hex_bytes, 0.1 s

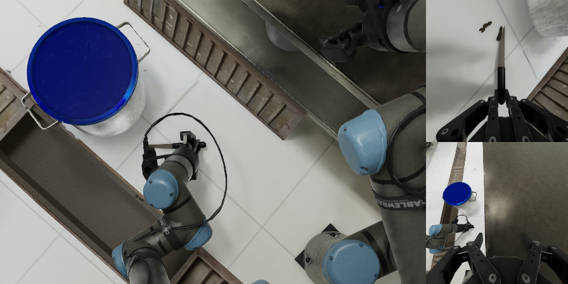R 221 868 340, -31 88 36, 73 -2 68, 87. L -47 1407 208, 20 87 46, -11 -45 89, 18. Camera 1436, 0 99 15, 100 0 0

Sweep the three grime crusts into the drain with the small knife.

80080080080080080000C8077CA7E5800800800FF5
